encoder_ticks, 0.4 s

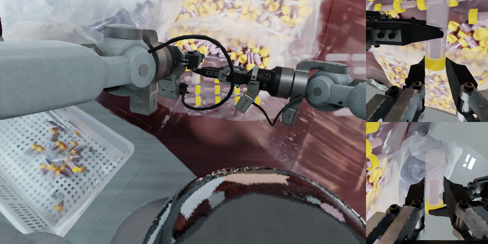R joints -128 -37 66 109 -47 -3 37, 446 1 553, 25 95 -18, -52 29 80, 20. L joints 92 65 -62 -122 13 -3 13, 473 3 574, 48 -45 -75, 34 89 -31, 22. Camera 109 39 1233, 29 0 -96, 0 -100 0
589,1632,2795,3291,1514,2019,2467,20,3092,2788,1347,660,2193,2016,2191,22

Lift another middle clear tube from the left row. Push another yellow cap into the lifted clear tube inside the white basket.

585,1631,2797,3287,1515,2017,2474,32,3093,2789,1347,660,2193,2011,2191,0
